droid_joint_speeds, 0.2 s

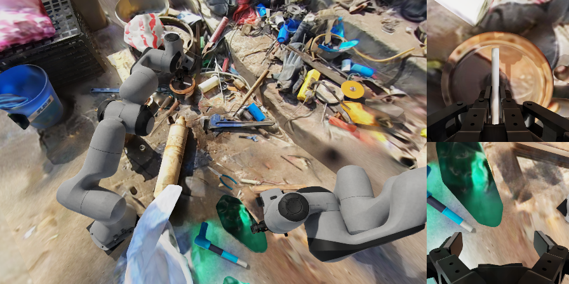R joints 25 -43 15 -154 9 111 36, -83 -162 307, 2 -1 -100, 27 -96 1, 85. L joints 24 61 3 -53 -2 118 48, 766 226 88, 6 -2 -100, -94 34 -6, 8. Camera -229 26 1253, 45 1 -89, 0 -100 -1

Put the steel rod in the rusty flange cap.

[0.00, 0.00, 0.00, 0.00, 0.00, 0.00, 0.00, 0.00, 0.00, 0.09, 0.00, -0.01, 0.00, 0.08, 0.00, 1.00]
